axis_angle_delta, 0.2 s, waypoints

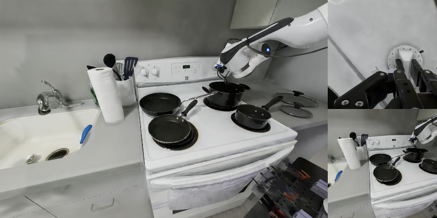R 780 -205 214, 89 -25 -38, 17 -60 78, 17. Camera 190 575 404, 75 -40 -53, -48 -88 -2

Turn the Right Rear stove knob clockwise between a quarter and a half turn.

position: -0.2 0.0 -0.2; rotation: -0.45 0.88 0.18 0.6; gripper: 4.8
